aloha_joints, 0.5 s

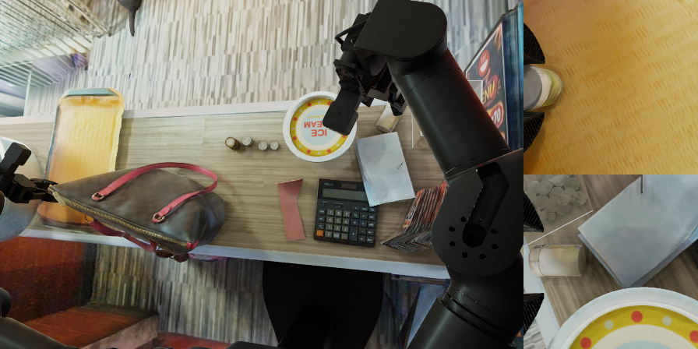R joints -100 -27 107 -50 -3 -40 88, 556 -247 105, -6 -19 -98, 46 86 -20, 56. L joints -121 71 -150 -49 41 26 -67, 356 732 58, 0 0 -100, -50 -87 -1, 46. Camera 306 -204 844, 12 30 -95, 3 -95 -30
[-2.112, 1.234, -2.622, -0.856, 0.719, 0.462, -1.173, 0.43, -1.741, -0.474, 1.871, -0.865, -0.060, -0.706, 1.545, 0.54]

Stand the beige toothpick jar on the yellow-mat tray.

[-2.365, 1.258, -2.679, -0.935, 0.567, 0.549, -1.319, 0.60, -1.673, -0.504, 1.904, -0.915, 0.021, -0.654, 1.439, 0.53]
